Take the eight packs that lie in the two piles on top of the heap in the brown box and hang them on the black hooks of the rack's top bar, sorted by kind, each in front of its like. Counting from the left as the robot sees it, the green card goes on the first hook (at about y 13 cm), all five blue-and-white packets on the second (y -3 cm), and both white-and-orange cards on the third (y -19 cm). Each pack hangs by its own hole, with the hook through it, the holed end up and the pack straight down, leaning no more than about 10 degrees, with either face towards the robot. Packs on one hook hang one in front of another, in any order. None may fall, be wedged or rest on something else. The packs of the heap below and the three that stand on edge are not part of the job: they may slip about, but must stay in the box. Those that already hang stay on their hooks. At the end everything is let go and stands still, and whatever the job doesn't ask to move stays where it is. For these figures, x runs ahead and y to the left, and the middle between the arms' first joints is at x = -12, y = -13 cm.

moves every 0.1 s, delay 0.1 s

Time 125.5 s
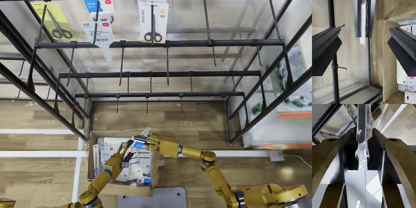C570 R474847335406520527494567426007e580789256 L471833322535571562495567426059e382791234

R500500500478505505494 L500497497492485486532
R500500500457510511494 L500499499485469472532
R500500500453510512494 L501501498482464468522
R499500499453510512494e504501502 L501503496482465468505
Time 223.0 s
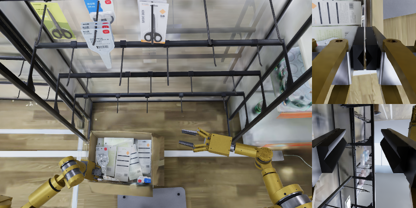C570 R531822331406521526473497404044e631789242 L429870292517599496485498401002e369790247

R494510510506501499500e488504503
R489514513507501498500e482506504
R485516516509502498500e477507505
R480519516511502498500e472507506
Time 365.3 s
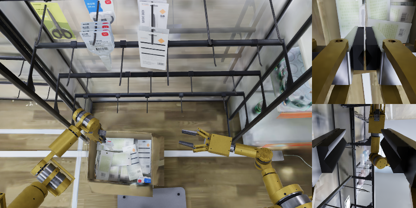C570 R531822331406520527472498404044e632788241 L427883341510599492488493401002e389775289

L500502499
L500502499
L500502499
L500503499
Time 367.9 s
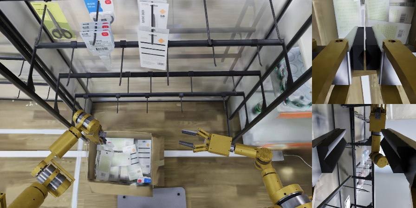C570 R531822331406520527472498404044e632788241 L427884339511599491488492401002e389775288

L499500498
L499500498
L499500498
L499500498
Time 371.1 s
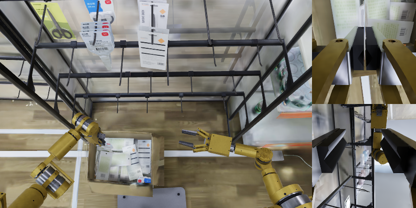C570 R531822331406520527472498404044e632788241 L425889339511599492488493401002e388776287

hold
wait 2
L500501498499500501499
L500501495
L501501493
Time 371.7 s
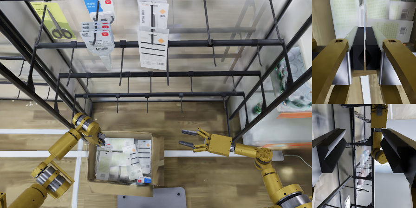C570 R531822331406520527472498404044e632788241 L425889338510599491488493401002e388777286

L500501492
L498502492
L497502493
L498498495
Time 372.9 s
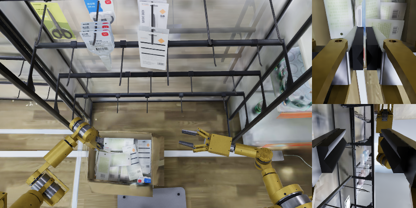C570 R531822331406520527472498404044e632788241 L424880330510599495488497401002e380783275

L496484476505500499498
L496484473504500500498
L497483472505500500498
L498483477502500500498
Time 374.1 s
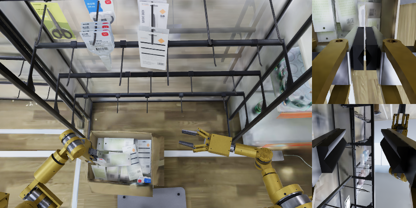C570 R531822331406520527472498404044e632788241 L420863312508599490491490401002e376787268

L498494492496499500499
L499497494
L499497496
L499497493499500501499
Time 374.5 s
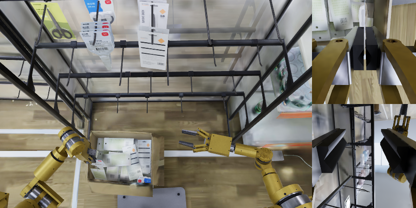C570 R531822331406520527472498404044e632788241 L419861310508599487491488401002e376786269

L499497492
L500498492
L500498493499500499499
L499499496
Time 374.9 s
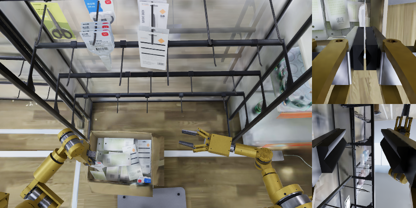C570 R531822331406520527472498404044e632788241 L419860307508599485491486401002e376787268

L499499496
L499499495
L500499495
L500499496
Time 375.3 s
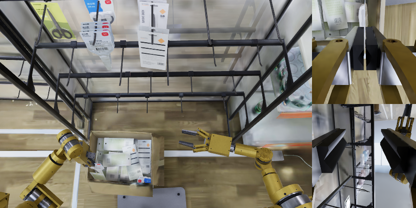C570 R531822331406520527472498404044e632788241 L419860305508599485491486401002e376787266

L499500495
L499500496
L500499496
L500499497
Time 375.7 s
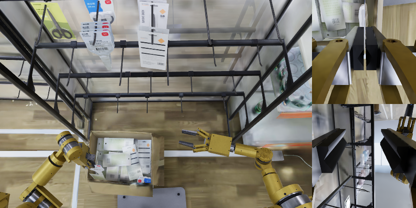C570 R531822331406520527472498404044e632788241 L419859303509598485491485401002e375787265

hold
L500500499
L500500498
L500500497
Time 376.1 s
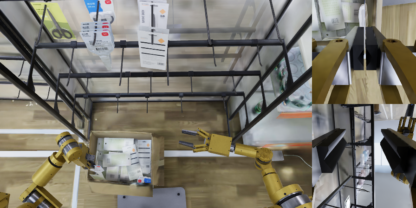C570 R531822331406520527472498404044e632788241 L419859303509598485491486401002e375788265

L500500497
L499499498
L499499498
L500500498
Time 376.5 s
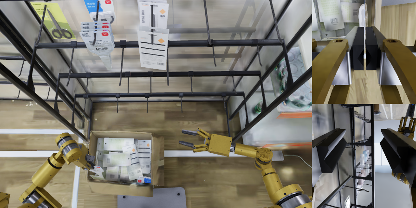C570 R531822331406520527472498404044e632788241 L419859302509598485491486401002e375788264

L500500497
L500500497
L500500497
hold
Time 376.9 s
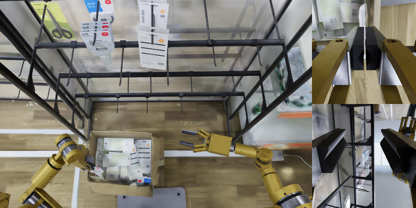C570 R531822331406520527472498404044e632788241 L418859301509598485491485401002e375788263

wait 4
L499500501
L499500502
L499500503
L499500503
L500500503
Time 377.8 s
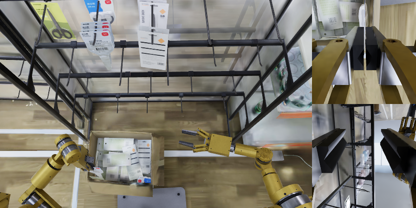C570 R531822331406520527472498404044e632788241 L418859301508598485491485401002e375788263

L500500504
L500500504
L500500502
L500500502
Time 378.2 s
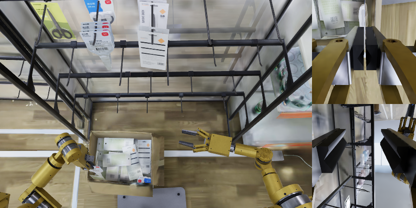C570 R531822331406520527472498404044e632788241 L418859302508599485492486401002e375788264

L499500502
L499500503
L500500503
L500500503
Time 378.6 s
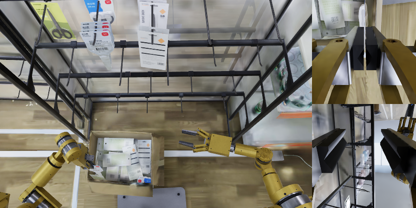C570 R531822331406520527472498404044e632788241 L418859303508599485492486401002e375788265

L500500503
L500500502
L500500502
L500500503
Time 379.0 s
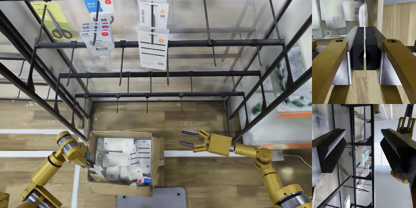C570 R531822331406520527472498404044e632788241 L418859304508599485491486401002e375787266

L500500503
hold
hold
hold
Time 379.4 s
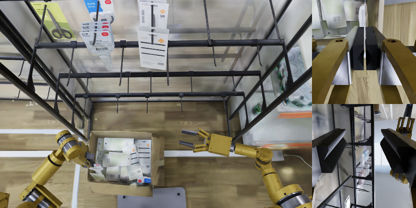C570 R531822331406520527472498404044e632788241 L418859305508599485491486401002e375787266

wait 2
L500501497500499500499
L500501494
L500500493
L500500493
L500501496
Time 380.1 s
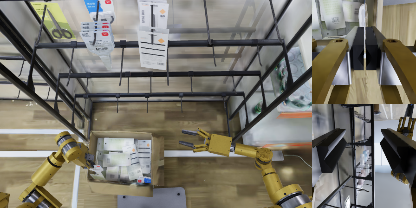C570 R531822331406520527472498404044e632788241 L418859303509598485492486401002e375788265

L500501496
L500500496
L500500495
L500500495
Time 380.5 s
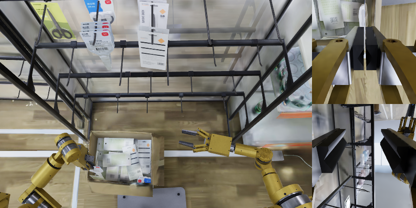C570 R531822331406520527472498404044e632788241 L418859301509598485492486401002e374788263

L500500496
L500500497
L500500497
L500500497
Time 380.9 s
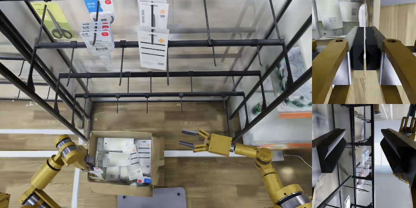C570 R531822331406520527472498404044e632788241 L418859300509598485492486401002e374788262

L500500498
L500500498
L500500497
L501500497
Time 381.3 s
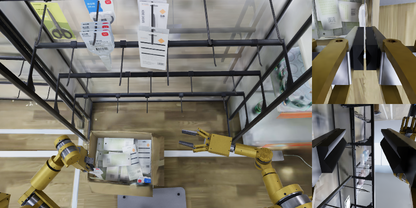C570 R531822331406520527472498404044e632788241 L418859299509598485492486401002e374789261

L501500497
L500500497
L500500497
L500500497
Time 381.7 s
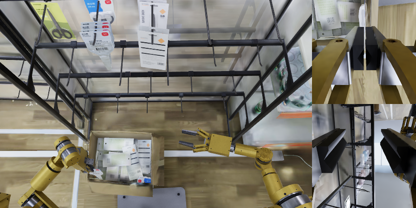C570 R531822331406520527472498404044e632788241 L418859298509598485492486401002e374789261

L500500497
L500500497
hold
hold
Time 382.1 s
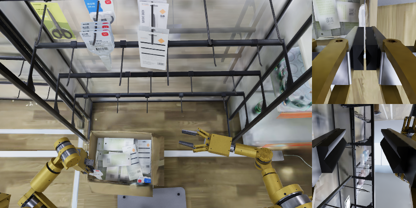C570 R531822331406520527472498404044e632788241 L418859297509598485492486401002e374789260

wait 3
L500499501
L500499502
L500500503
L500500502
L500500502
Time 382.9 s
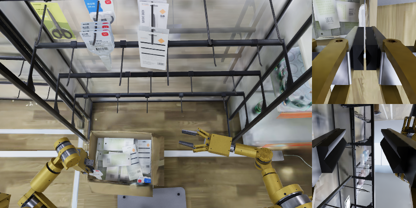C570 R531822331406520527472498404044e632788241 L418859298509598485492486401002e374789260

L500500503
L500500503
L500500503
L500500503
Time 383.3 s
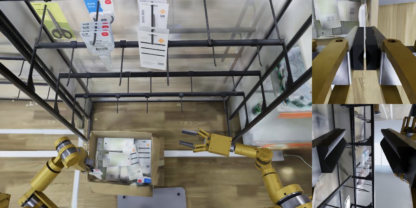C570 R531822331406520527472498404044e632788241 L417859299508599485492486401002e374789261

L500500503
L500500503
hold
hold
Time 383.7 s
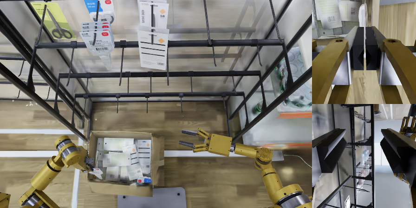C570 R531822331406520527472498404044e632788241 L417859300508599485492486401002e374788262

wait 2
L500499506
L500498511500501500499
L499498510
L499490515
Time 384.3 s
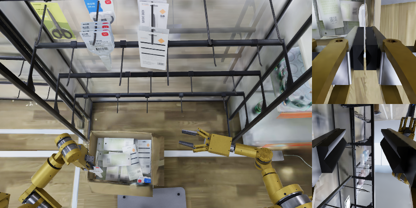C570 R531822331406520527472498404044e632788241 L418859302508599485491486401002e375787266

L500481521
L501466526
L501455526
L502471518
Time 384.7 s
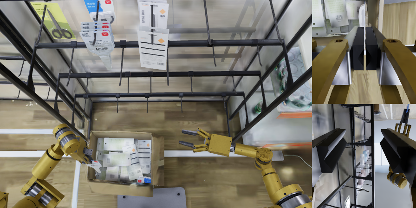C570 R531822331406520527472498404044e632788241 L417846312508598484492485401002e378784274

L502491509
hold
hold
R500500500500500500540
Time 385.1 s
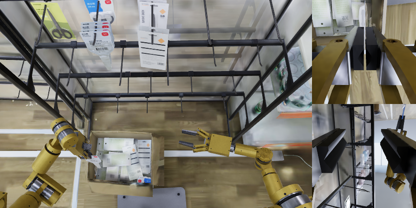C570 R531822331406520527472498404044e632788241 L418844313508599485492486401002e379783277

R500500500500500500540
R500500500500500500536
R500500500500500500517
R500500500500500500506
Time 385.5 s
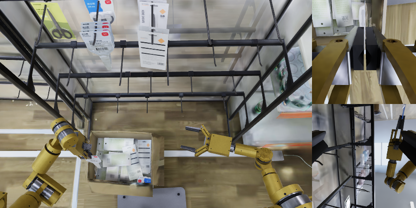C570 R531822331406520527472498404089e632788241 L418844313508599485492486401002e379783277

hold
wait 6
R499501501e500500501
R497505505502500499500e496502502
R494509510505501498500e489504503
